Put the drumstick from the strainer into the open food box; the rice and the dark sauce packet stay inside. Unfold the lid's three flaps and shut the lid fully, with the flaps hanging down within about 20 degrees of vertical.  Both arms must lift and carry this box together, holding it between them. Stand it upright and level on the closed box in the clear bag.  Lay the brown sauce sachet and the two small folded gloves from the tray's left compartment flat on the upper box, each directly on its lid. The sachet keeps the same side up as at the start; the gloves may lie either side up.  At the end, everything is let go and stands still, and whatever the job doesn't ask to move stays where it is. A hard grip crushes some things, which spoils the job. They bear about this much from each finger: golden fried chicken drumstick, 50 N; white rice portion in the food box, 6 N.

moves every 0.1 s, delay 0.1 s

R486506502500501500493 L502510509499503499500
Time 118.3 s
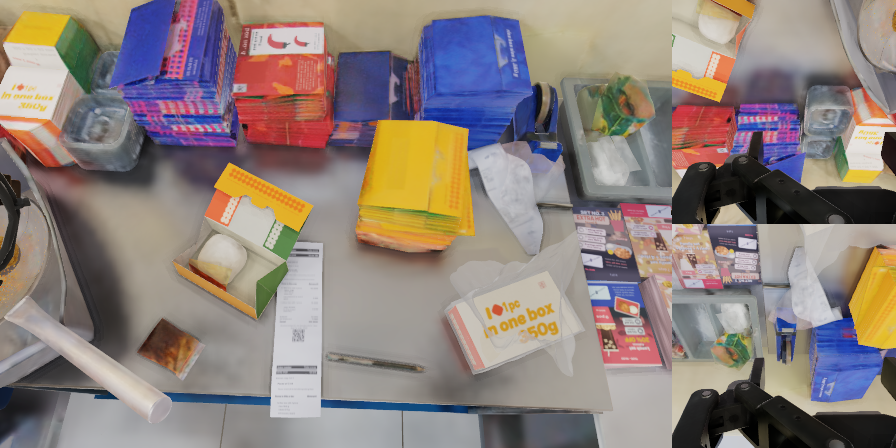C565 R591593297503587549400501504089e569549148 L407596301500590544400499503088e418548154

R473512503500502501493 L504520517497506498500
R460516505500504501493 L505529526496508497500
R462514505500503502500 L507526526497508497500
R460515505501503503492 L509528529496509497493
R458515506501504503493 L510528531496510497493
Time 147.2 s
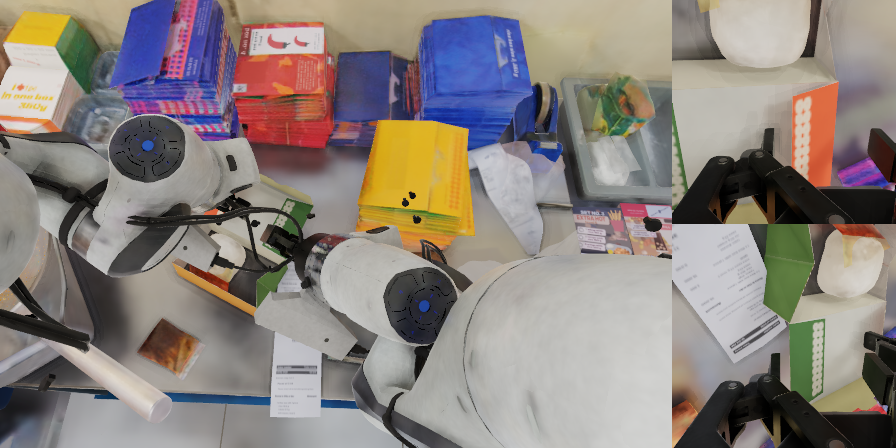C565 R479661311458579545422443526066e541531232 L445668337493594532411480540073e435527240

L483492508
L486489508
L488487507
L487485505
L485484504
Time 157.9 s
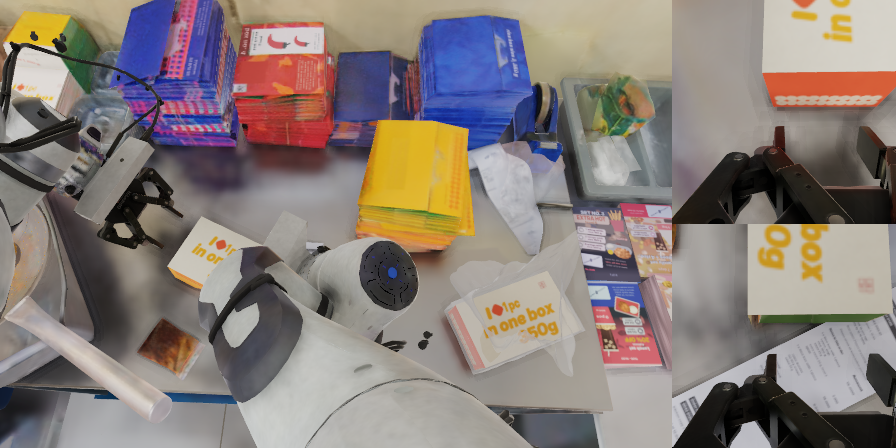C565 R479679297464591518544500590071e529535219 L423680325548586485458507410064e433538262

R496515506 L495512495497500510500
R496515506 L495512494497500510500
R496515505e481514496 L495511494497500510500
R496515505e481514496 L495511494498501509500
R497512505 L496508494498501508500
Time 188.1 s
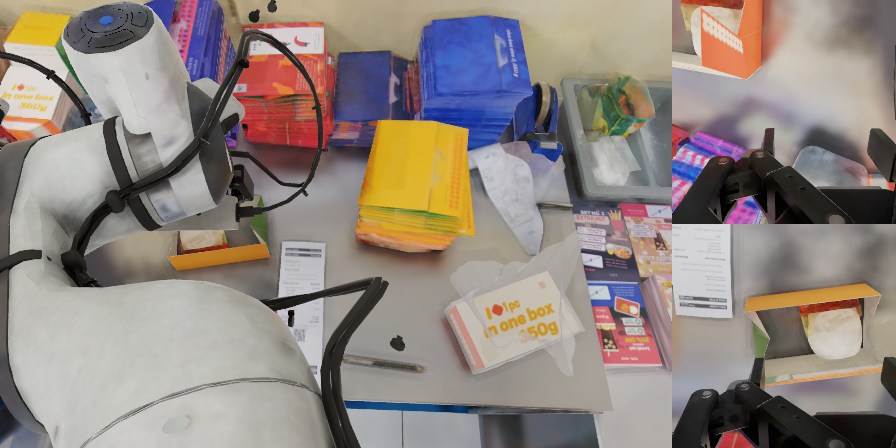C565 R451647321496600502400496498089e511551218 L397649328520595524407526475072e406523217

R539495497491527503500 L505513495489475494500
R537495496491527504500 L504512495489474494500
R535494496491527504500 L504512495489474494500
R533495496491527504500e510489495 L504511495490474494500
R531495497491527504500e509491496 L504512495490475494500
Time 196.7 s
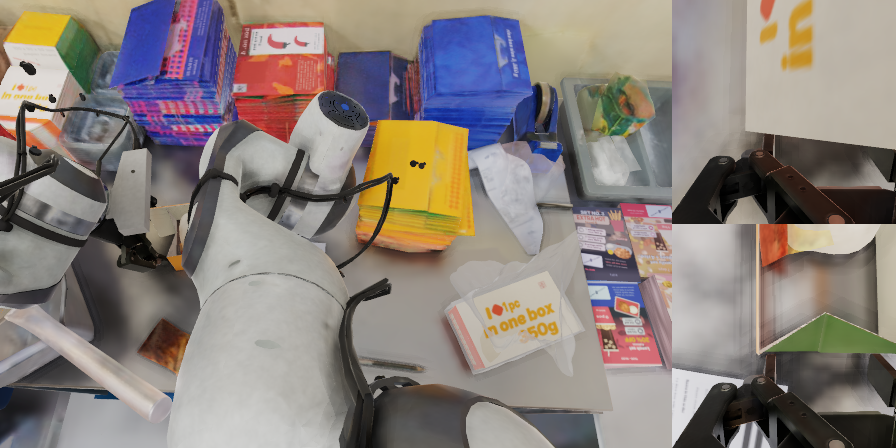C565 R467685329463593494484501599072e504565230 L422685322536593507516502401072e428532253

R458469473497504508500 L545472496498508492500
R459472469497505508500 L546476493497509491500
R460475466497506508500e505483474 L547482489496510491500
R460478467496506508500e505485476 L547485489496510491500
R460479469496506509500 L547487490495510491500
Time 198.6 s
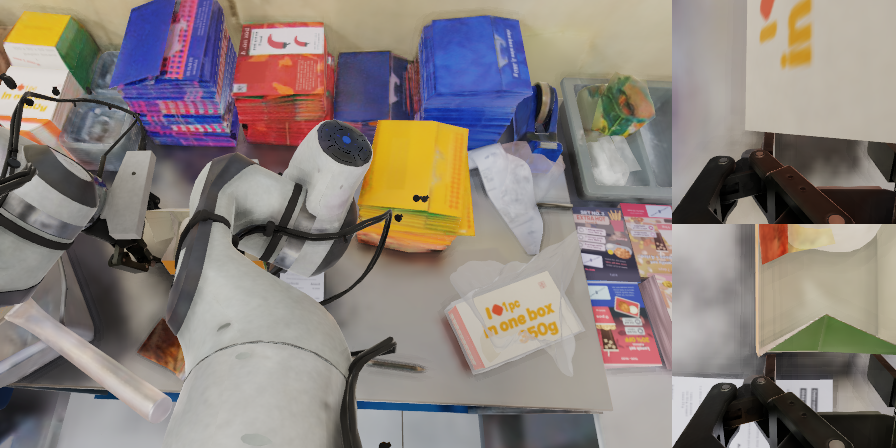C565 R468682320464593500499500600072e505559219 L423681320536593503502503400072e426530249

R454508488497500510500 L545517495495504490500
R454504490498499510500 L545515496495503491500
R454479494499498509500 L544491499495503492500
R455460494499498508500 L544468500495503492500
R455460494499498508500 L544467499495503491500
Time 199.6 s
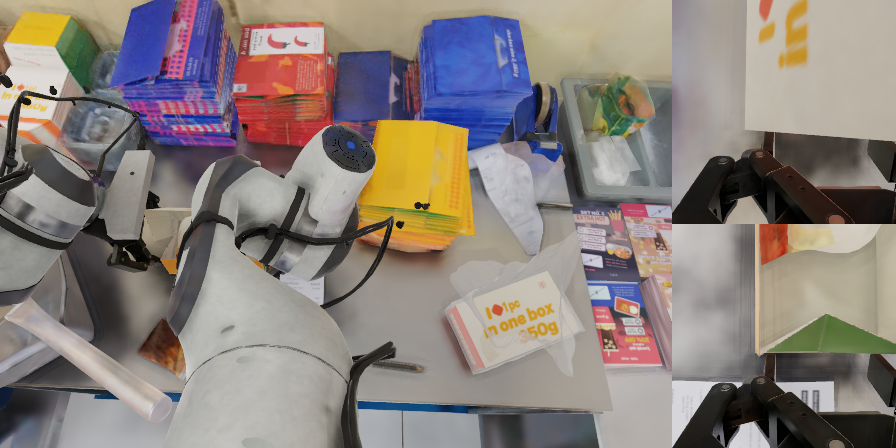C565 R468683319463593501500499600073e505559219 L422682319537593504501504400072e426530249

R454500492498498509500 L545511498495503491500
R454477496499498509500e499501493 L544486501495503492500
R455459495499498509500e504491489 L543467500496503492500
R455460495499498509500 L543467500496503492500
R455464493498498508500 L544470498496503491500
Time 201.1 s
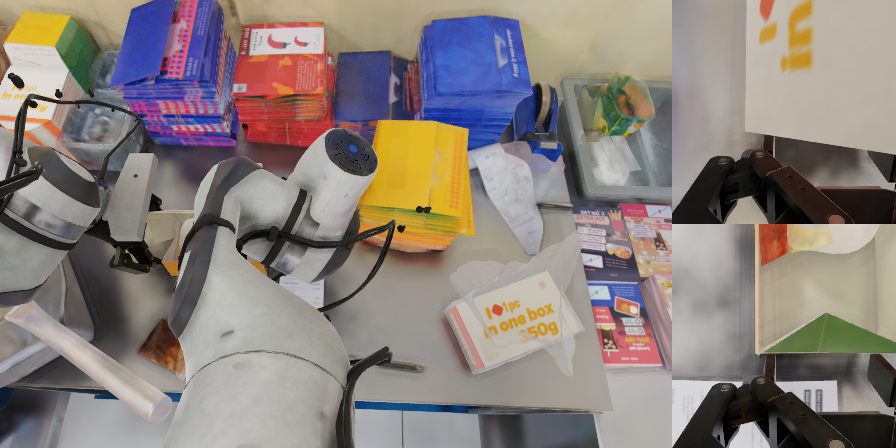C565 R468682320462593502500498600073e504560218 L423682320536593503500503400072e426531250

R455499486495498507500 L545507491494502490500
R455508485495498507500 L546517490493503491500
R455510488496498508500 L546520493494503490500
R455505492497498508500 L546514497495503491500
R454499495498498508500e492513499 L545508501495503491500
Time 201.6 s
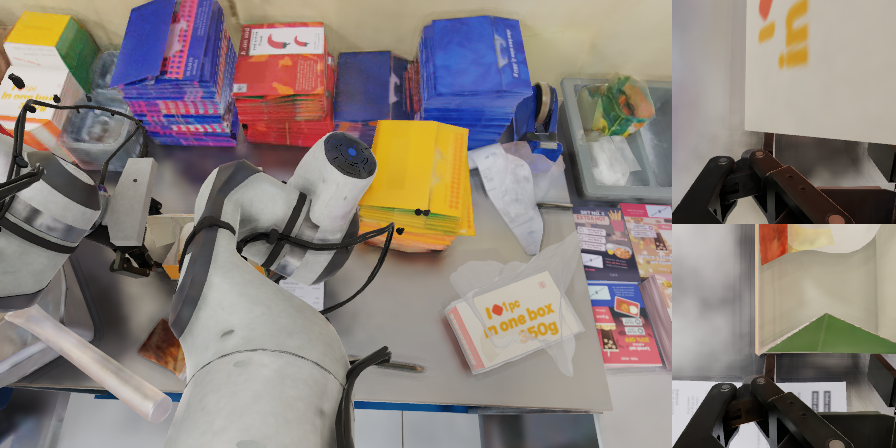C565 R468685318463593499500501600073e504560218 L423684318537593503501502400072e426531251

R454480498499498508500e497504495 L544489503496503491500
R454467498499498508500 L543474502496503491500
R454467497499498508500 L543474502496503491500
R454471495498498508500 L543476499495502491500
R455477491497498507500 L544481496495502491500
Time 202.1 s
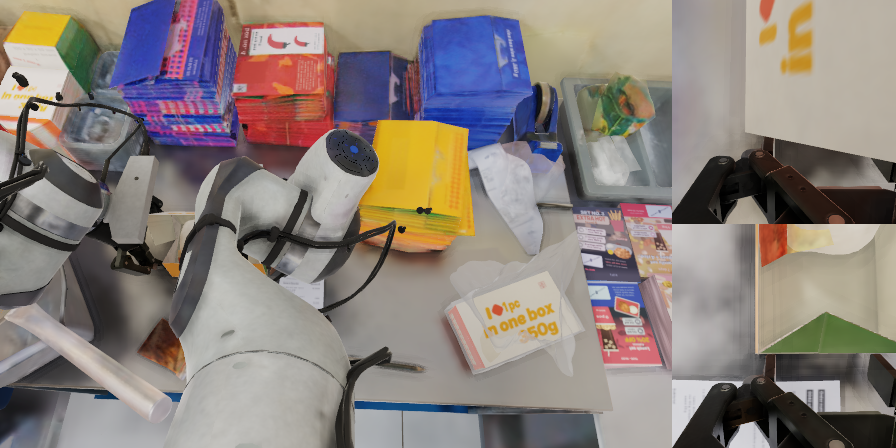C565 R468683319462593501500499600073e504560218 L423683320536593503500503400072e426531251

R455481488496498507500 L544486493494502491500
R455483487496498507500 L544488492494502491500
R455483487496498507500 L544489491494502491500
R455483487496498507500 L544489491494502491500
R455483487496498507500 L544489491494502491500
R455490487496498507500 L544495492494502491500
R454496487496498507500 L544501492494502491500
R454502487496498507500 L544507492494502491500
R454507488496498507500 L544512493494502491500
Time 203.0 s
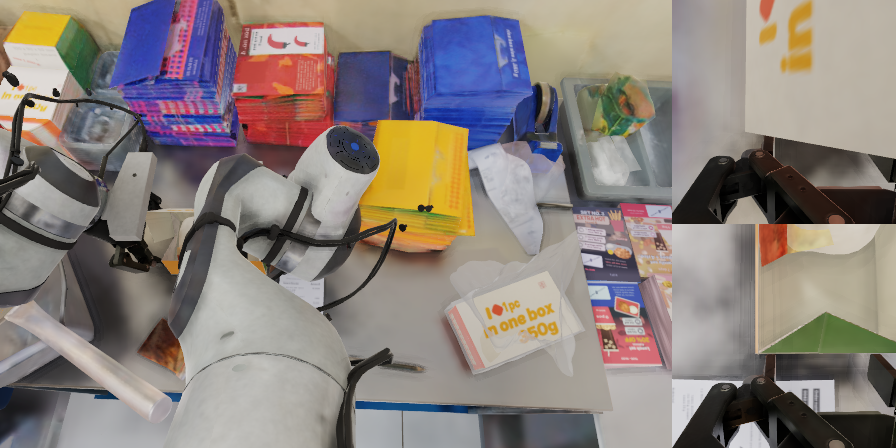C565 R468682319462592501500499600073e504560218 L423682320536593504500504400072e426530250

R455505491497498508500 L545510496495502491500
R454501493497499508500 L545506499495503491500
R463497498498499507500 L536502502496502492500
R471495503499499505500 L527498505497502493500
R480495505500499504500 L519498506497501495500
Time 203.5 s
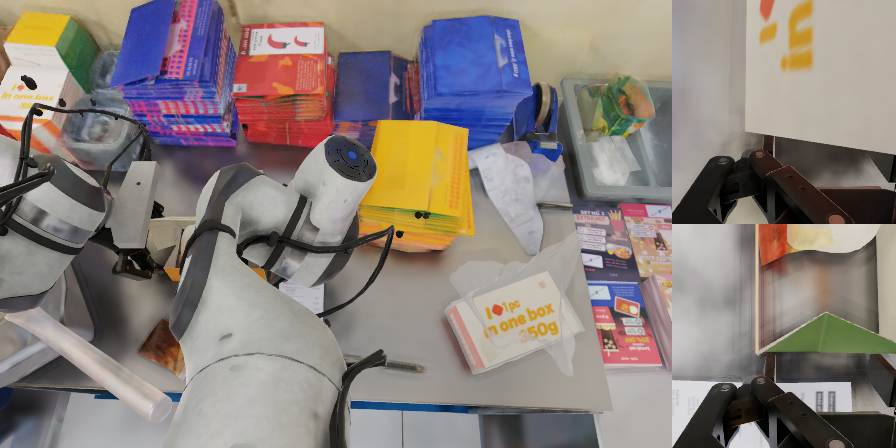C565 R469686317463593499500501600073e503561218 L423685318536593502501502400072e427532252

R489496507500499502500 L510498506497501496500
R497497510500500501500 L502498507498501498500
R506498511500500499500 L493498507498500499500
R497499510 L485499506
R487501508 L476499505
R478503506 L469500503497501499500
R472504505 L465501502497501499500
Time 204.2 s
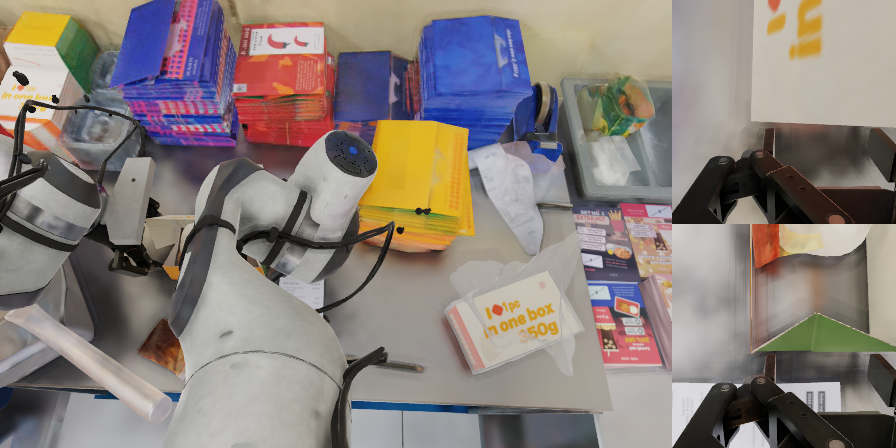C565 R467684319462592501501500600073e503561218 L420685319536593503502503400072e426532252

R492507504 L486502502497502498500
R514509505500498497500e492514498 L507503502497503499500
R534510506500498497500e494510499 L527504501497503499500
R545509505500498497500 L538504502497503499500
R524507504 L518504501497502500500
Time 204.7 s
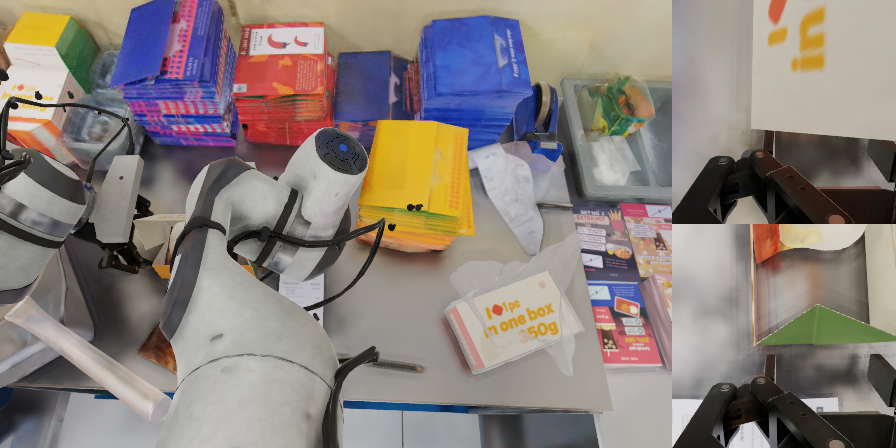C565 R467684320462593500502500600073e503562218 L419684319537593503501502400072e425532253

R498505502 L494503501
R473504500 L472503500
R461504500 L458503500
R480506502 L475503500
R502508504 L496503500497502499500
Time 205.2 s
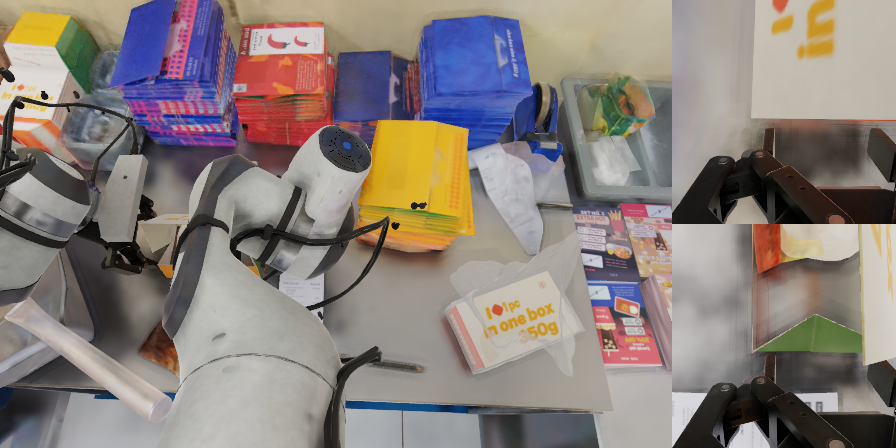C565 R465683319461592500501501600073e503562218 L417684320537593503502503400072e425532253

R515510505 L509504501497503499500
R522509506 L517504502497503499500
R525507506 L519503502497502500500
R526506505 L519503502497501500500
R524505504 L519503502
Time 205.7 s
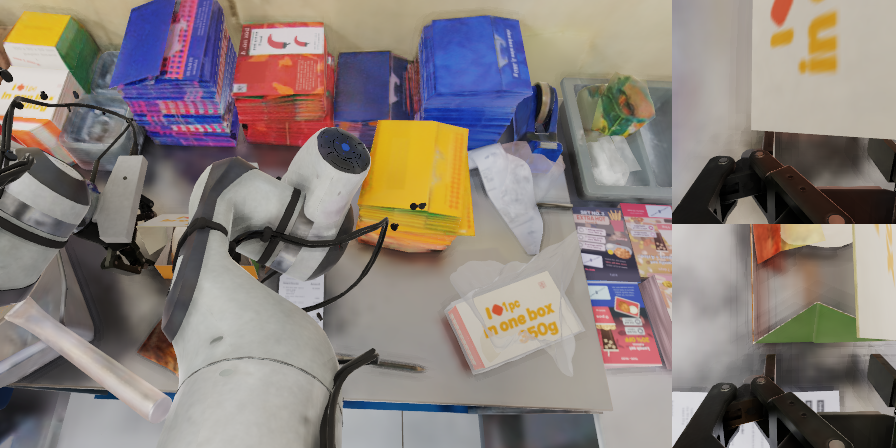C565 R467684320463593500502501600073e503563218 L419684319537593502501502400072e425532253

R519504503 L515503501
R512503502 L507503501
R507502501 L500502501
R504502501 L498502500
R504502501 L495502500
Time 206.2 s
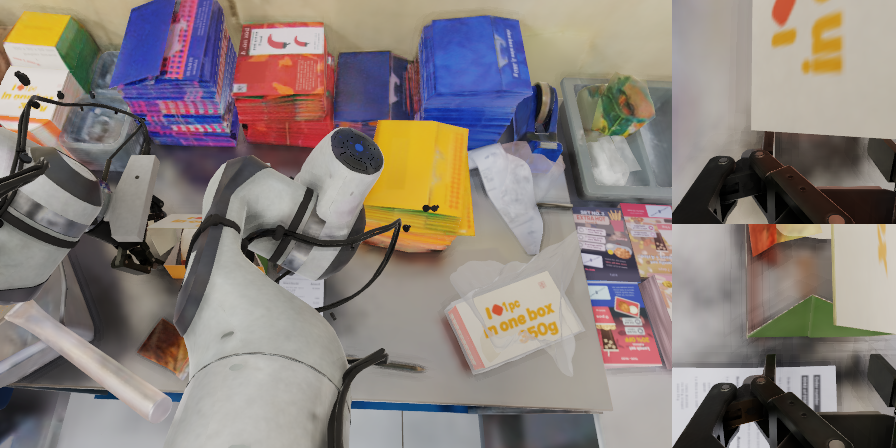C565 R472685320464593501502500600073e503563218 L423684319537593501500502400072e426532253

R504502501 L492502500
R504502501 L491502500
R504503502 L491502500
R503503502 L492502500
R501504502 L494502500
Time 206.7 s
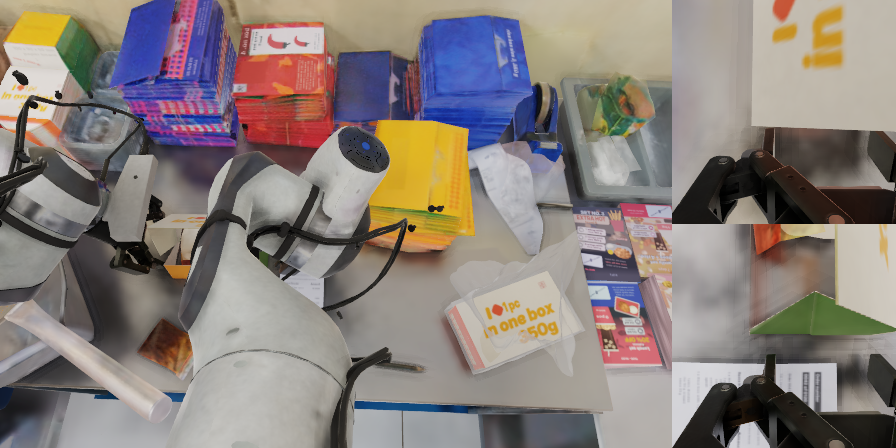C565 R472684320462593499500500600073e503563218 L422684320537593502500502400072e426532253

R500503501 L494503500
R499502501 L495503500
R498501501 L496502500
R497500501 L499502500
R497499501 L501502501
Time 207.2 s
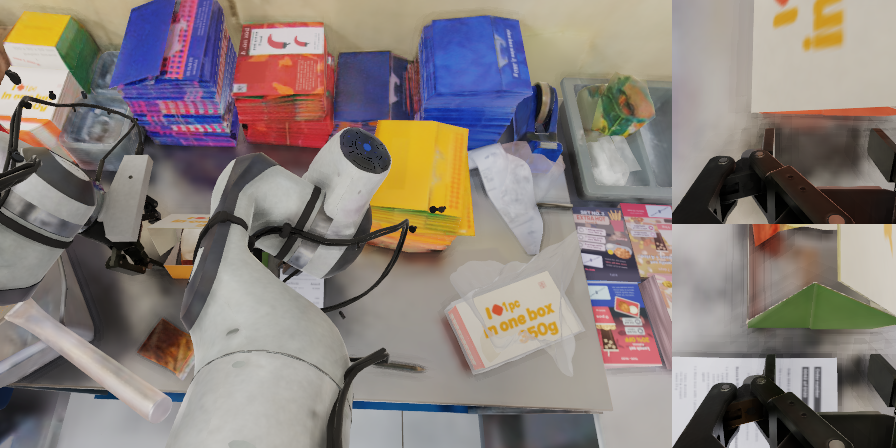C565 R473685320463593500500500600073e502564218 L420684319537593502501501400072e425532253

R497499501 L502502502
R498499501 L502502502
L501503502
L500502501
hold
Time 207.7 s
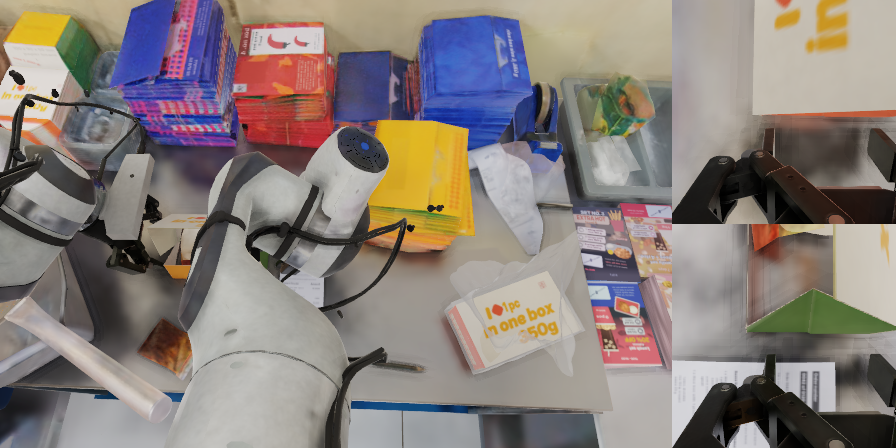C565 R472685320463593500499500600073e502564218 L421685320537593500501500400072e425532253

hold
hold
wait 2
R500497499507501500500
R500494498514501501500
R502492497521501501500
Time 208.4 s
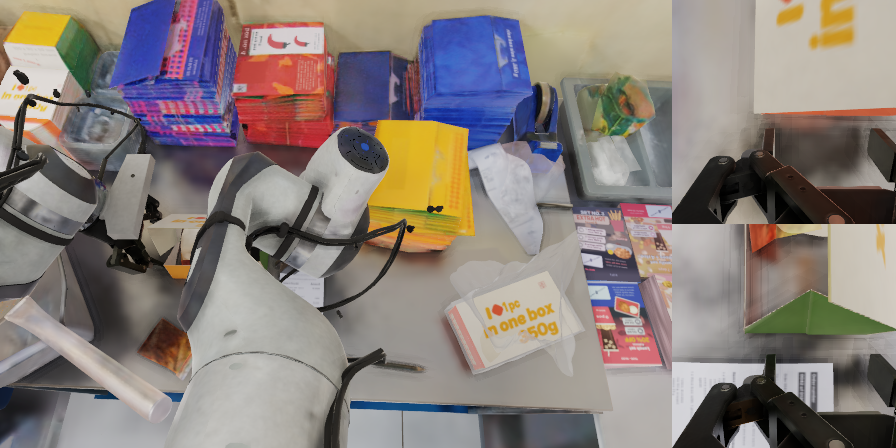C565 R472685321462593502500498600073e502564217 L420685320537593500501500400072e425532254

R506492492524500500500
R510495489518500498500
R512497490511500497500
R513499495505500498500
R513500499
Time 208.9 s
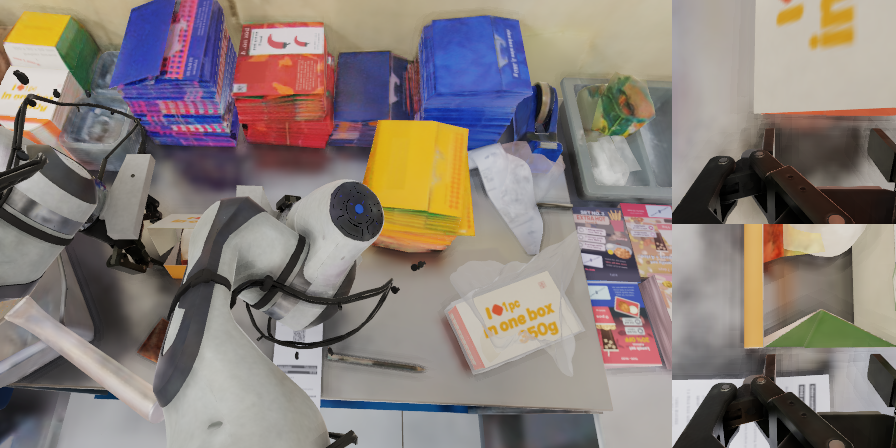C565 R470682320462590522501476597073e502564206 L420685320537593500501500400072e425532254

R513501501
R512502499
R509503498
R505502497
R501501497
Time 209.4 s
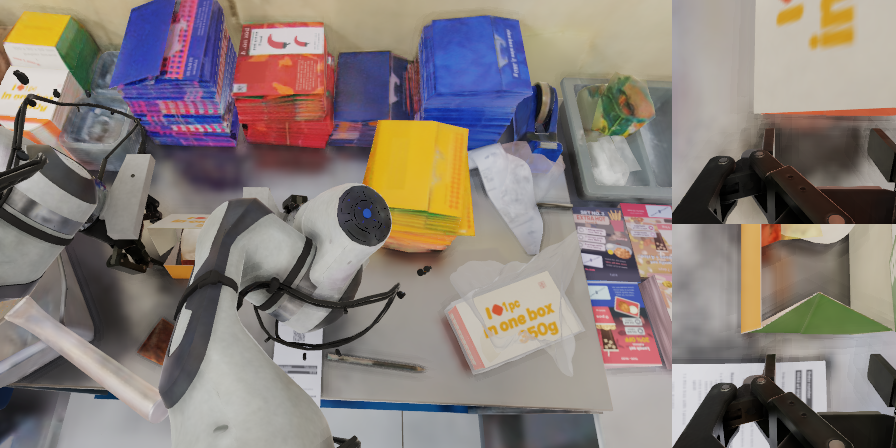C565 R473682320463590524501474597073e502564205 L420685320537593500501500400072e425532254

R498500497
R497500497
R497499497
R497498498
R497498498
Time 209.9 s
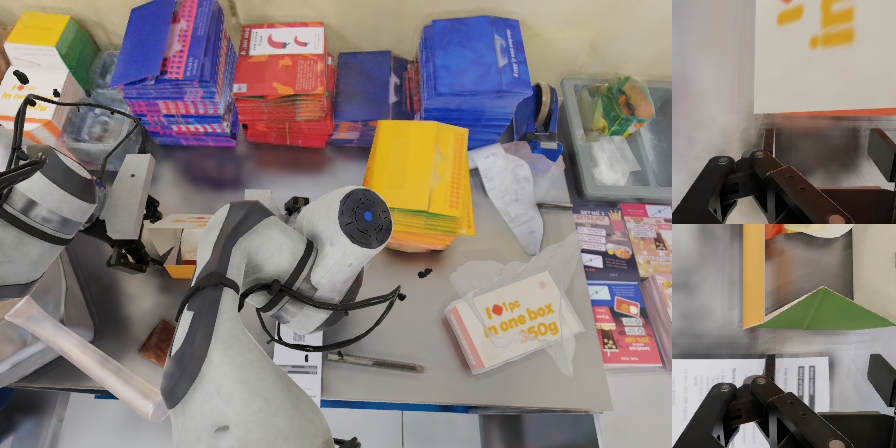C565 R473683320464590524500474597073e502564205 L420685320537593500501500400072e425532254

R497497498
R497497498
R498497499
R498498499
hold
hold
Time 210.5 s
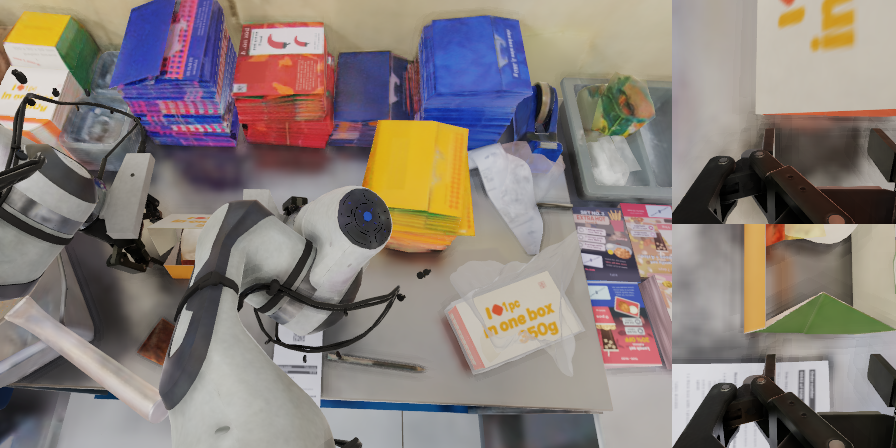C565 R472682320463590524501474597073e502563205 L421685320537593500500500400072e425532254

hold
R502501500
R502501500
R502501500
R502501500
R502501500
R502501500
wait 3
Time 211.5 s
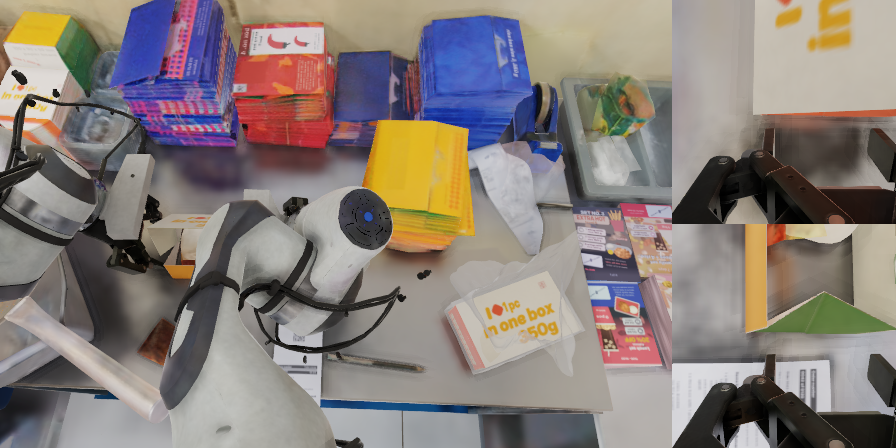C565 R473682320463590524501474597073e502563205 L421685320537593500500500400072e425532253

hold
L497488504502500496482
L494475508505501492482
L490463513507501488465
L487455516509502486481
L485452519509502486465
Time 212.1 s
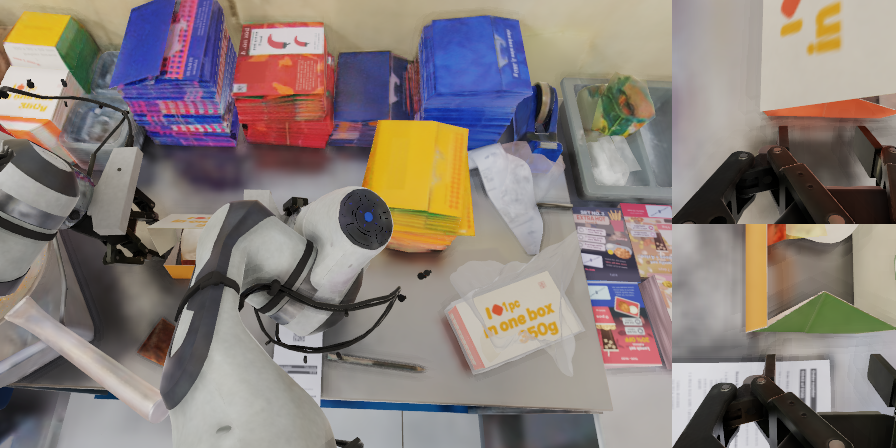C565 R473682320463590524501474597073e502563205 L420679321544590502501502400045e422530250

L486453519510503487482
L487456520510503487466
L488458520509503487482
L503471519507503491483
L518484518505503495500
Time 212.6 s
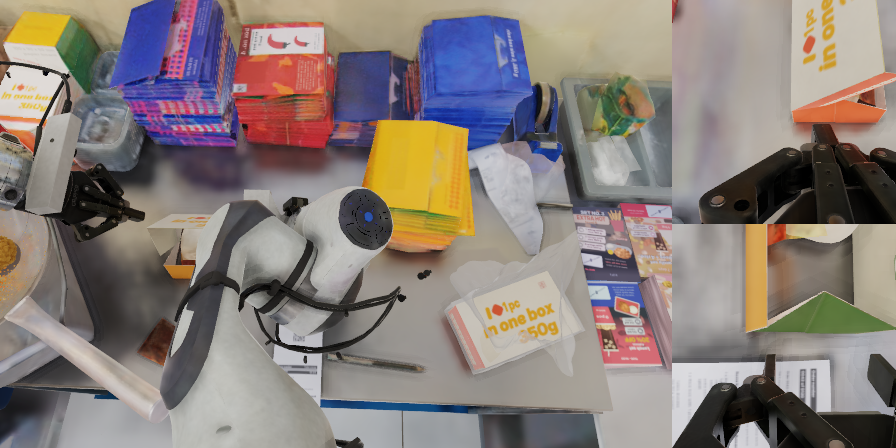C565 R473682320463590524501474597073e502563205 L416662325559580510502511401001e416527242

L532495516503502498500
L540501515503502499500
L537506505
L529510495
L519514487502497501500
